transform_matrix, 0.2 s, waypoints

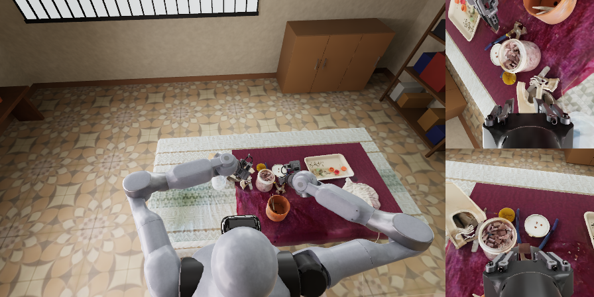R 498 -307 144, 58 1 -81, 12 -99 7, 24. L 542 -110 180, 43 -38 -82, -56 60 -57, 39. Camera -116 49 1173, 63 -4 -77, -7 -100 -1
right matrix: 0.803 0.116 0.585 0.498 0.134 -0.991 0.013 -0.307 0.581 0.068 -0.811 0.144; gripper: 0.024
left matrix: -0.709 -0.563 0.425 0.542 -0.704 0.597 -0.383 -0.110 -0.038 -0.571 -0.820 0.180; gripper: 0.039

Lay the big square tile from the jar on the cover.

right matrix: 0.799 -0.243 0.551 0.422 -0.161 -0.968 -0.194 -0.392 0.580 0.066 -0.812 0.104; gripper: 0.018
left matrix: -0.710 -0.561 0.425 0.542 -0.703 0.596 -0.388 -0.109 -0.036 -0.574 -0.818 0.180; gripper: 0.040
